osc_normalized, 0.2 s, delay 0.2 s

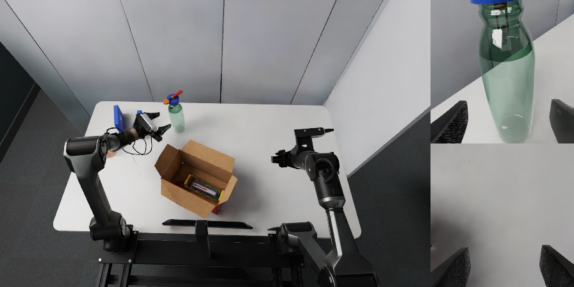R 228 -291 263, 55 3 -83, 7 -100 1, 59. L 463 198 131, 68 -69 -27, -72 -69 -4, 69. Camera -158 -40 978, 51 1 -86, 2 -100 0

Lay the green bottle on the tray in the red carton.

[0.000, 0.000, 0.000, 0.000, 0.000, 0.000, -0.28, 0.009, -0.004, -0.039, -0.006, 0.013, -0.008, -0.49]
